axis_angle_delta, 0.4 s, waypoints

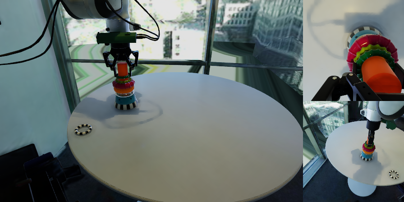R 569 223 142, -1 0 -100, -79 61 0, 61. Camera 203 -435 410, 54 70 -47, 78 -62 -2

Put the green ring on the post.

position: 0.5 0.0 -0.9; rotation: -0.87 -0.50 0.02 0.5; gripper: 2.1
